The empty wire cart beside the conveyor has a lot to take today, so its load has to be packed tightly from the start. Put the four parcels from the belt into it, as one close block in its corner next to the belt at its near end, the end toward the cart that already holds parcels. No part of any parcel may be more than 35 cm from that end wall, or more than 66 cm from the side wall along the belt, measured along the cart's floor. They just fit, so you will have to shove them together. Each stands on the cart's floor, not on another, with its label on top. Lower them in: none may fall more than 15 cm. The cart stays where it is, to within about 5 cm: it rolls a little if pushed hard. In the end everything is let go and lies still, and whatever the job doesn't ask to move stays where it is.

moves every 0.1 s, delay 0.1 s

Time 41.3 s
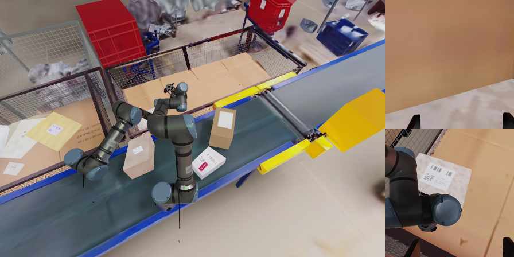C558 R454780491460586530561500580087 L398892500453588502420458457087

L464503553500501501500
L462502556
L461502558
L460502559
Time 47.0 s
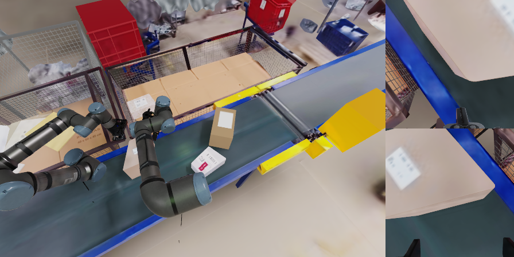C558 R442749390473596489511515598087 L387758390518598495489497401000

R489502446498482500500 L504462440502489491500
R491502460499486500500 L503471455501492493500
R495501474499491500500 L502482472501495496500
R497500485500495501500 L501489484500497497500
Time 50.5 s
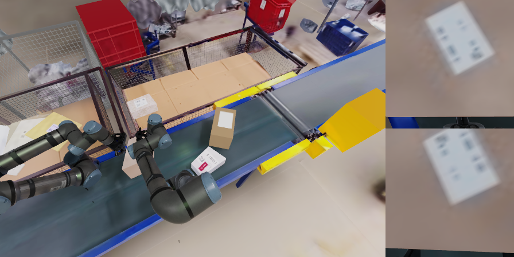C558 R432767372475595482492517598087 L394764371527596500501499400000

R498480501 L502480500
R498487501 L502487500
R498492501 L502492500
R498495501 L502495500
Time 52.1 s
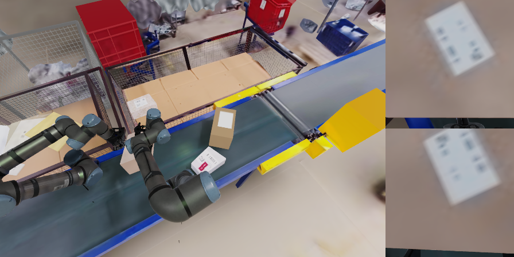C558 R432761375476595482495517598087 L394758376526596500498500400000

R490485570501517501500 L498486589500517499500
R490485576501518501500 L499485597500518499500
R490485580501519501500 L500486601500519498500
R489485582500519501500 L501486603500520498500
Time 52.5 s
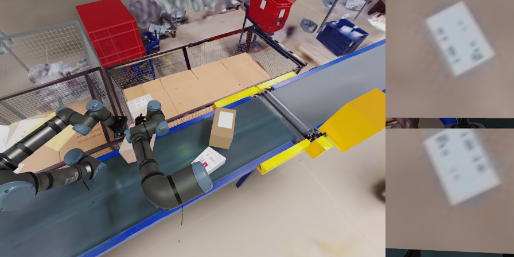C558 R430758392474595486509517598087 L393755398526597496484500401000

R489486583500520501500 L502487604499520498500
R489486583500520501500 L503488605499520498500
R489487584501520501500 L503489604499520499500
R488488584501520501500 L504491604500520499500
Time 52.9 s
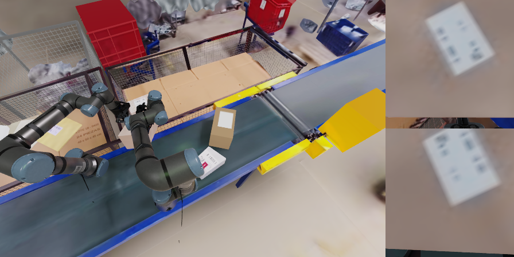C558 R428755411472595490525517595087 L392752423525596491468500405000

R487489584501520501500 L504492603500520499500
R486495583501520501500 L503498601500520499500
R484500582501520501500 L503503599500520499500
R482509579501520500500 L502513596499520499500
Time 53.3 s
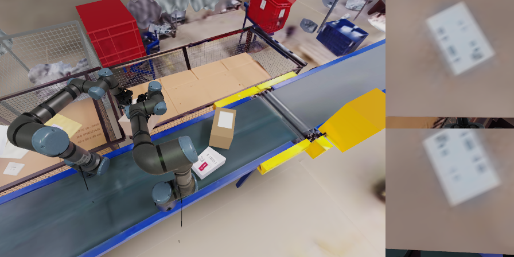C558 R426753428471595495539517590087 L392750446524596488454500411000

R481517578501520500500 L501521594499521499500
R479527575501520500500 L500531591499521499500
R477535574501520501500 L500539588499521499500
R476540573501520501500 L499545586499521500500
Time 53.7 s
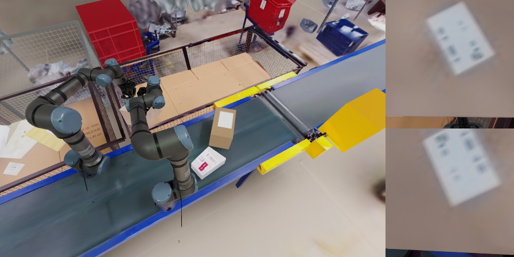C558 R421757449471596500556517581087 L391754472521596483438500422000

R474544572501520501500 L499549585499521500500
R473546571501520500500 L498551583499520500500
R472548571501520500500 L498553582499520500500
R471552568501519500500 L497557577499519499500
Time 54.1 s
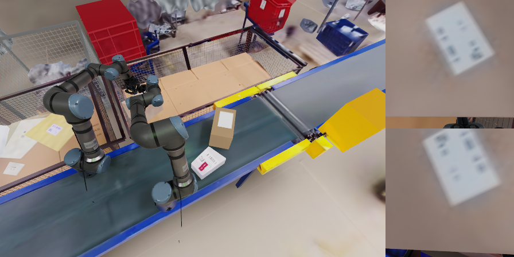C558 R417766463471596504567517572087 L391763491518596480427500432000

R471555565501519500500 L495560573499519499500
R469561560501517501500 L493566565499517499500
R468566555501516501500 L491571559499516500500
R467573549501514501500 L487578551499514500500
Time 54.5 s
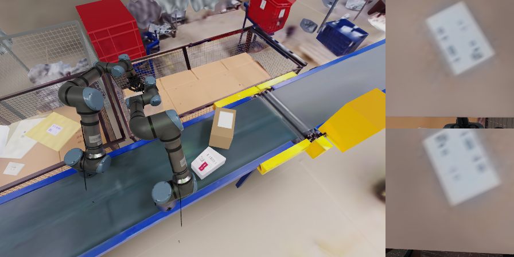C558 R409781480473596509579517559087 L388778512515596477416500446000

R466578545501512501500 L485584546500513500500
R467583541502510500500 L483588540499511500500
R467586538502509500500 L482591536499509500500
R469587536502507500500 L481593532499507500500
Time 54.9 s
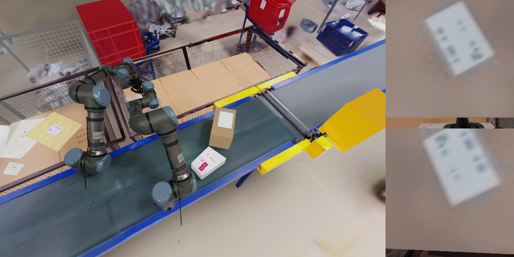C558 R402800491474596512585517550087 L384797525512596476411500455000

R470589534501505500500 L481595529499505500500
R472589533501504501500 L481596527499504500500
R473590532 L481597525
R474589531 L481596524
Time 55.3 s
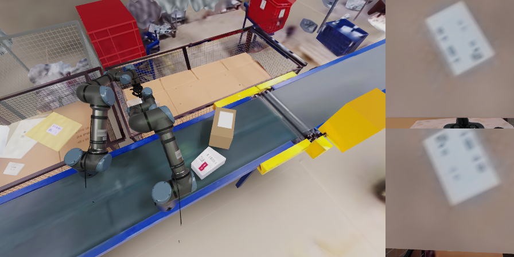C558 R395822498475596513587517546087 L379820533511596475409500459000

R474588531 L480595522
R475583529 L481590521
R475579528 L481585519
R477569526 L482576516
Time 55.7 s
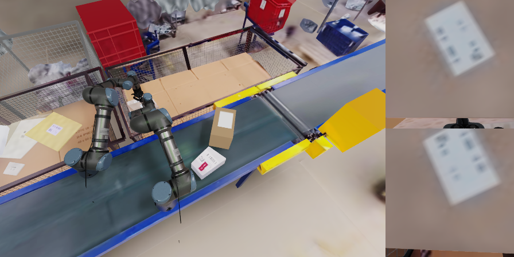C558 R389844505474596513588517545087 L374842540511596475408500460000

R478560523 L483567514
R480547520 L486554510
R483536517 L488544507
R487525513 L492532504
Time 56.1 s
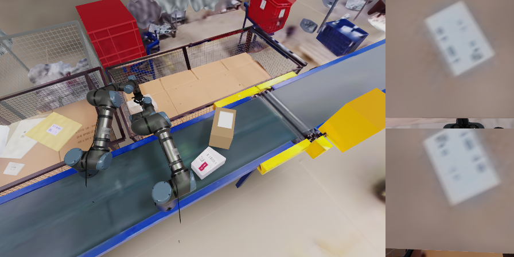C558 R384860510474596513587517545087 L369857544511596476408500460000

R490516510 L495524501
R492509508 L498516498
R494503506 L500511497
R496500505 L501507496
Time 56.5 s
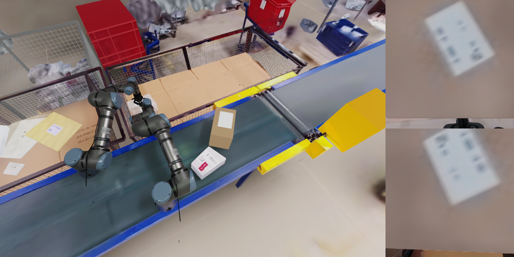C558 R382866511474596513587517545087 L367863546511596476408500460000

R497498504 L502506495
R497497504 L503505495
R497497504 L503504494
R497497504 L503504495
R497497504 L503504495
R498497503 L502504495
R498497502 L502503496
R500498499 L501502498
R501499497 L500501501
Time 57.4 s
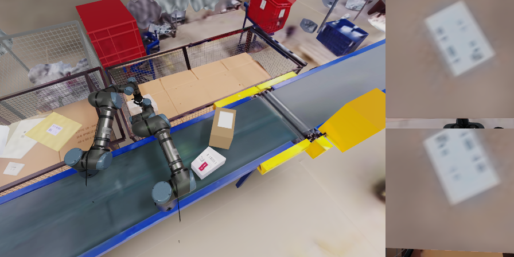C558 R382866512474596513587517545087 L366864546511596476408500460000

R502494495 L498496504
R503489494 L497489507
R504478493 L498479505
R505469492 L499470503
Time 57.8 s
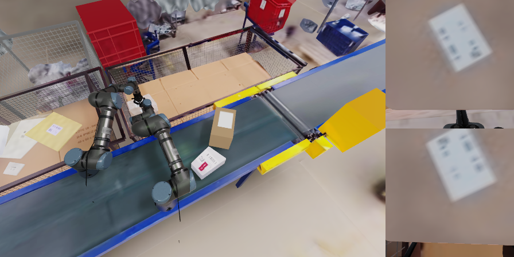C558 R383866510474596514587517545087 L366863547511596474408500461000

R510457487 L505457495501503500500
R516448483501500499500 L512445489502505500500
R526438474 L523438475502508500500
R536432465501499499500 L532433464503511499500
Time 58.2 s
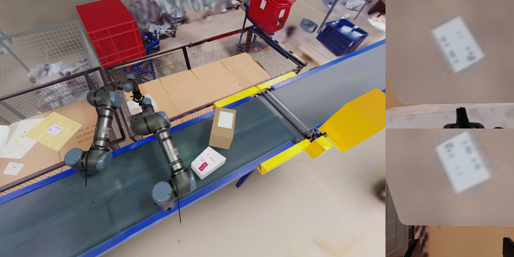C558 R385857507474596514587517546087 L367854546510596475407500462000

R545427456 L541429454503514499500
R552424449501498499500 L547426447504516499500
R556422445 L551425442504518499500
R559421442501498498500 L553424439504519499500
